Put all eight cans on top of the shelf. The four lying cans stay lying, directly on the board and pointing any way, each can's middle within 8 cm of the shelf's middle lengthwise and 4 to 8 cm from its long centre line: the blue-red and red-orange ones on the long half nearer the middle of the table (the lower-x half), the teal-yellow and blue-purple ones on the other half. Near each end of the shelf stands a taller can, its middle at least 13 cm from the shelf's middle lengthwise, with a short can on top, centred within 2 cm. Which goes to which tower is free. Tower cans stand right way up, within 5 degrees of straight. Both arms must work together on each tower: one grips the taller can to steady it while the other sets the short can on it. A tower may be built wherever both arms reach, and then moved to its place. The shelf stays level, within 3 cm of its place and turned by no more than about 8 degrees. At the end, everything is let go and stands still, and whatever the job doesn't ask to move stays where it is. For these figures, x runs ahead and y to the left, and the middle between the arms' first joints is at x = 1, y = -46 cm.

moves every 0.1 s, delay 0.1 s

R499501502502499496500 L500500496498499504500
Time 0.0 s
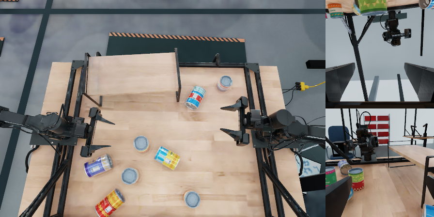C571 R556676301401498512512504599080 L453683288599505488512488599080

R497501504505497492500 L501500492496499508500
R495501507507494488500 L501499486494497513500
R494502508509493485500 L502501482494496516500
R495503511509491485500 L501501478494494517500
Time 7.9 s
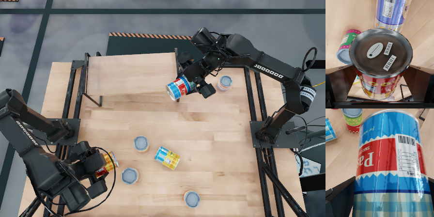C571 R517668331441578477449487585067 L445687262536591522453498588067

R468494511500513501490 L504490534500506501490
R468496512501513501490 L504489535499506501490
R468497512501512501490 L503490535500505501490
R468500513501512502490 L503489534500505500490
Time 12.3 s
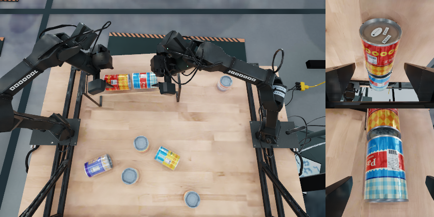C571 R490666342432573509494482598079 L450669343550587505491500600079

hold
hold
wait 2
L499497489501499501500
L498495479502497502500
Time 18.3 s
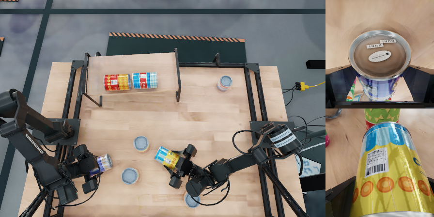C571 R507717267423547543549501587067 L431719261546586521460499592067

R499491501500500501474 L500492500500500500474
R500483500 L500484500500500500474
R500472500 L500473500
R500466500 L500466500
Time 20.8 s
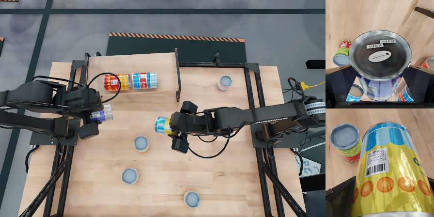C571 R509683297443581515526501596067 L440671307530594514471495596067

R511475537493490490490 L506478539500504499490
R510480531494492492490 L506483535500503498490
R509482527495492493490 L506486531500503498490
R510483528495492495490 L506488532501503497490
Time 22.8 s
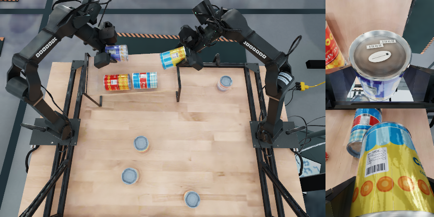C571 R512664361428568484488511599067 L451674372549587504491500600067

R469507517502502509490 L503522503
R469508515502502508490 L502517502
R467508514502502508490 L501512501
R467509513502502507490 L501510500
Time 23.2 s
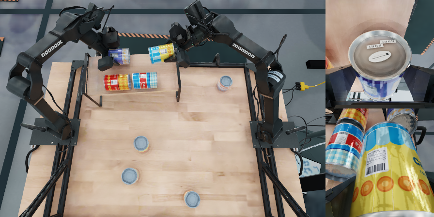C571 R499668367420559488490506599067 L452682373549587504492500600067

R468510512502502507490 L501506500501501499514
R468511512503502508490 L500502500501500499514
R472510511502502507490 L499502500499500501512
R481517507501502504490
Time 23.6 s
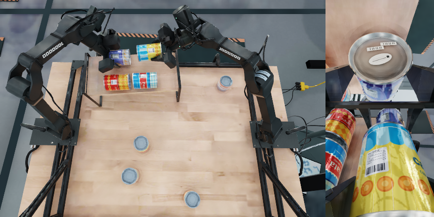C571 R486672372414550492492502600067 L452684373549587505492499600079

R488522506501502503490
R494524503 L498490500
R498520501 L495479499
R500510500500500500514 L492470499
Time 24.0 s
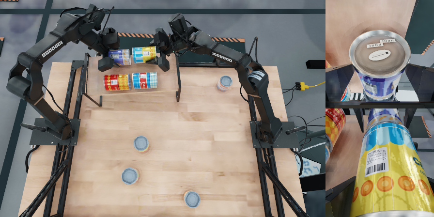C571 R482680374412547494494501600067 L451681373549587504492500600079

R500503500500500500514 L491465498
R500502500500500500512 L491470498
L496485499
L500497500
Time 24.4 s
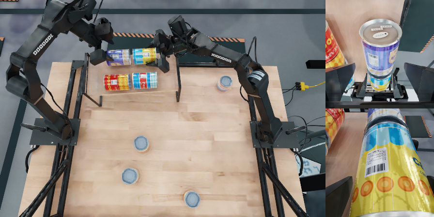C571 R482681374412547494494500600079 L448669373549587504492500600079

R506491500
R512483501
R509485501
R508487501
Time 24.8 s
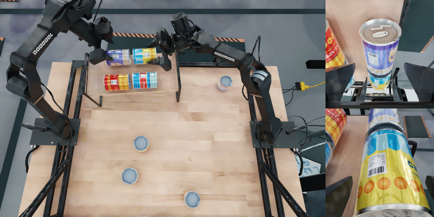C571 R484677374412547494494501600079 L448669373549587504492500600079

R507488500
R508487500
R507489500
R505493500
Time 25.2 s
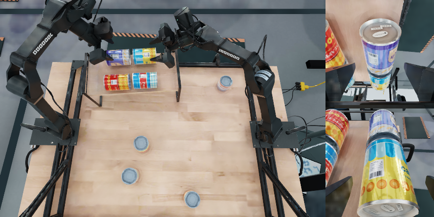C571 R487672374412547494494501600079 L448669373549587504492500600079

R504493500
R503494500
R503495500
R503496500
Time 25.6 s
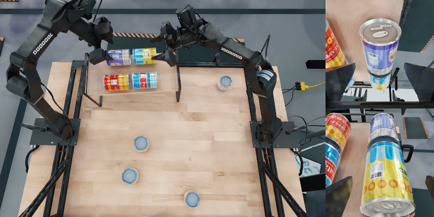C571 R488670374412547494494501600079 L448669373549587504492500600079

R503496500
R503496500
R502496500
R501498500
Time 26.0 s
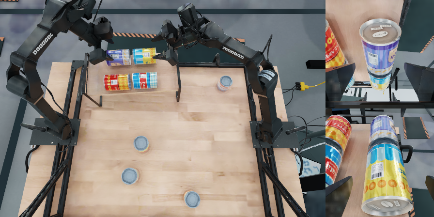C571 R489668374412547494494501600079 L448669373549587504492500600079

hold
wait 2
R511501499499501498500 L501496489501500497500
R522502498499503496500 L504493477502500495500
R531505498499504495500 L506492468502501494500
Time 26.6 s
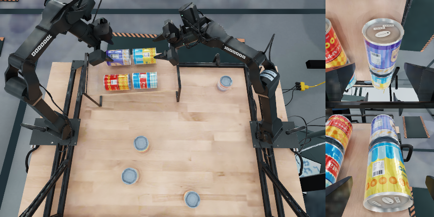C571 R492668374412548495495501600079 L448668370551586505492499600079

R533506496499505495500 L506493465502501493500
R532507496499505495500 L505494467502501494500
R532508496499505495500 L505497466502501494500
R533509494499505496500 L505498465502501493500
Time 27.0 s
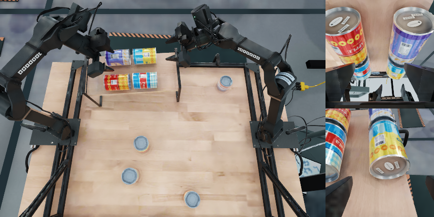C571 R505670373416554500501503600079 L451665357558581507493496600079

R532508494499504496500 L505499465502501493500
R532509495499505496500 L505500466501502493500
R533509495499505496500 L505503464501502493500
R531510494498505496500 L504503466501502493500
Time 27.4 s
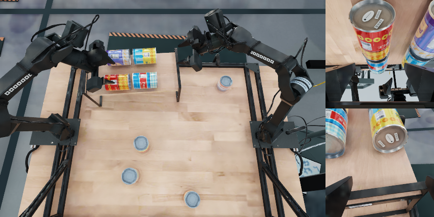C571 R518673370419558504508504600079 L453665343566575508495494600079

R531511494499505496500 L504505466501502493500
R533511493499505496500 L504508465500502493500
R531512494499505496500 L504509466500502493500
R531512494499505496500 L504511467500502493500
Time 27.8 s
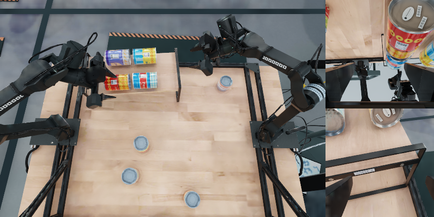C571 R531677368423563509515505599079 L455667329573568507497493600079

R532513493499506496500 L505514467500503493500
R531512493499506496500 L504515469499503493500
R531512494499506496500 L504516470499503493500
R532513493499505496500 L504518470498503493500
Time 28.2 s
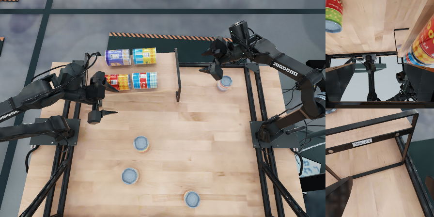C571 R544681366427567514523505597079 L457672316580560504500493600079

R531513493499505496500 L504518471498503493500
R530513493500506496500 L505519472498503493500
R531514493500506497500 L506520471498504492500
R531514493499506497500 L506520473498504493500
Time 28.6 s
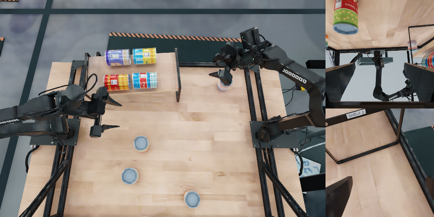C571 R556686363432570519531504595079 L459680304585552499504495600079

R531515493499506496500 L506521474498504494500
R531516493500506496500 L508523474497504494500
R529517494500506497500 L508521476497503494500
R527520494500507497500 L509520480498503495500
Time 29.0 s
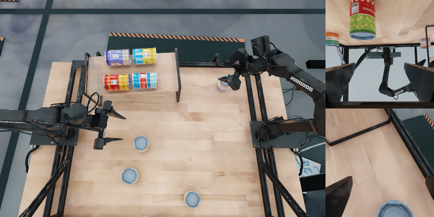C571 R569691360437574524539503592079 L462689294589544492510498599079

R524521495500506497500 L509519484498502496500
R522519496500506497500 L508515487499502497500
R515513497500504498500 L505511490
R508513498500502499500 L504509494499501499500
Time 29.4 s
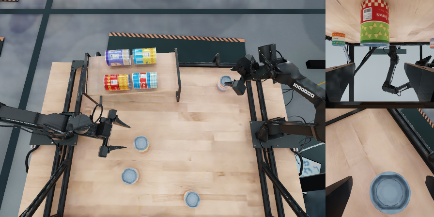C571 R578698359442576529546501589079 L466695287591539489513499599079

R505514499500502499500 L505508496
R504513500 L504507497
R504511501499502499500 L503506497
R503509500 L503505498
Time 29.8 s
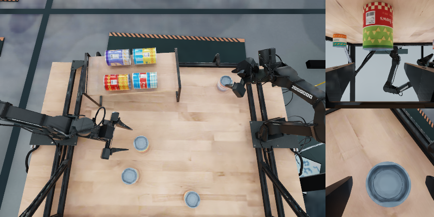C571 R580703358443576531548501588079 L468698286592538488514499599079

R502507500 L502504499
R501506500 L501504499
R502506500500501499500 L501504498
R502506500 L502503499
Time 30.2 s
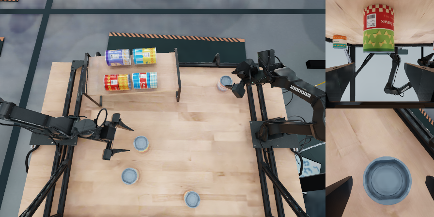C571 R581706359444577531549501587079 L468699285592538488513499599079

R502506500 L502503499
R501504500 L501502499500501499500
R500502500
hold
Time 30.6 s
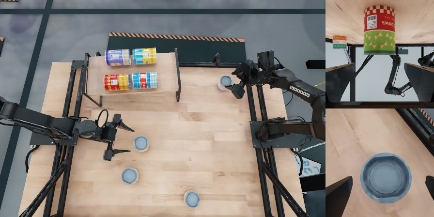C571 R581707359445577532550501587079 L469700285592538487514500599079

hold
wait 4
R498511501 L508509499
R495520503 L516518499
R493524504 L519524497
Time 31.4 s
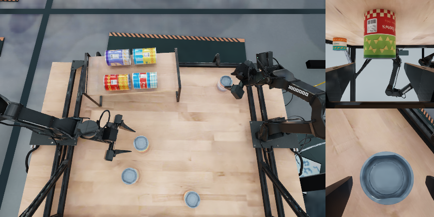C571 R581710359444577531550501587079 L471703285592538487514500599079

R492523505 L520524496
R494517504 L518520497
R496512502 L515517498
R499506501500501500461 L510512499
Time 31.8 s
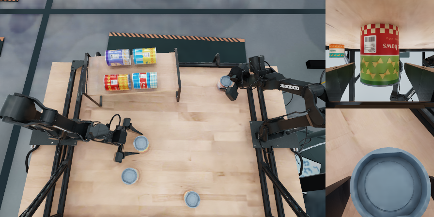C571 R578718361444577531550500587079 L478712283592538487514500599079

R500502500500501500461 L507507499
R500500500500500500473 L503503499500500500461
R500500500500500500480 L501500500500500500461
R500492500500500500480 L500500500500500500473
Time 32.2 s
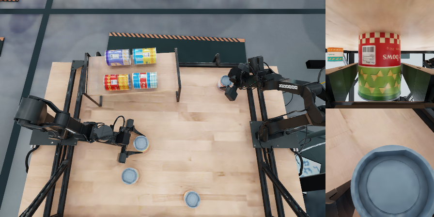C571 R578719361445577532550501586061 L480714283592538487514500599065

R500484500500500500480 L501499500500500500477
R500487501 L500500500500500500477
R500489501 L500500500500500500477
R500488500
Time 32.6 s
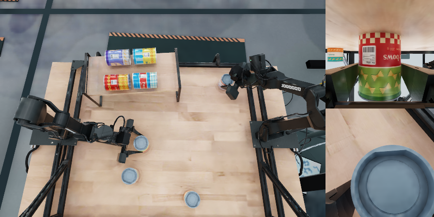C571 R578715361445577531550501586061 L480714283592538487514500599063

R499488500
R500490501
R500492501
R500493501
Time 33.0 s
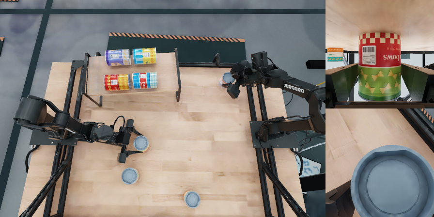C571 R578711361445577531550501586061 L480714283592538487514500599063

R500494500
R500494500
R500494500
R499494501
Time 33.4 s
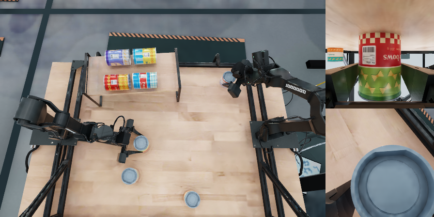C571 R578709360445577531550501586061 L480714283592538487514500599063

R499496501
hold
hold
hold
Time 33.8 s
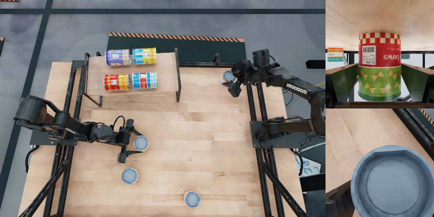C571 R578708361445577531550501587061 L480714283592538487514500599063

R488497492501499500490
R477494484500498500490
R471492480500497500490
R471492480500497500490
R472492480500497500490
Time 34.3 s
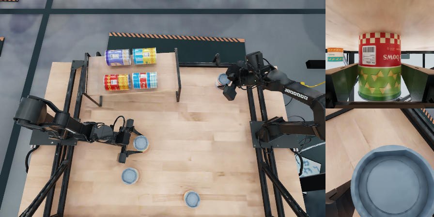C571 R569705355444577530547500588061 L480714283592538487514500599063

R472492480500497500490
R471491479500497500490
R473492479500497500490
R473492480500498501490
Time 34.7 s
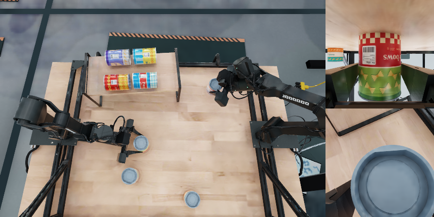C571 R558702346443577527543500590061 L480714283592538487514500599063

R473493479500498501490
R473492479500497500490
R473491480
R472491479500498500490
